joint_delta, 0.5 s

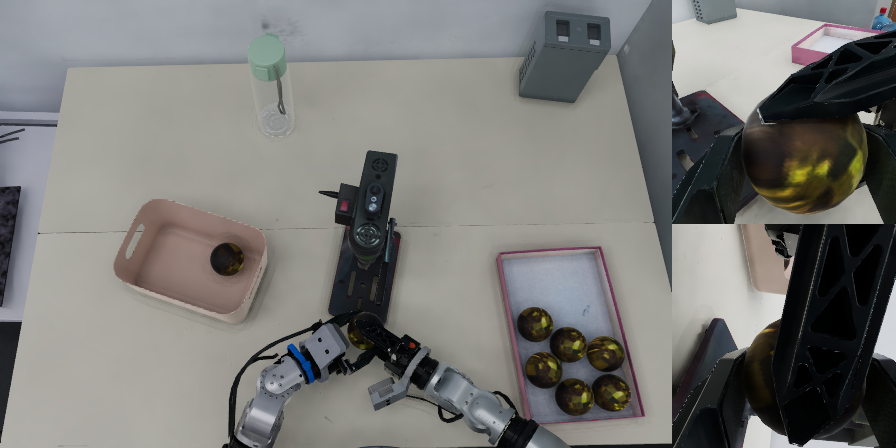R joints -26 -44 50 -15 -48 -2 -4, 283 14 94, 57 82 -12, 8 10 99, 56. L joints -9 21 -11 -27 -14 32 -34, 284 5 95, 54 -82 -18, -83 -55 2, 57. Camera 55 58 1079, 39 0 -92, 3 -100 1

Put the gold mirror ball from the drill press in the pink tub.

R501501502507500497491524 L500502503500500500500493
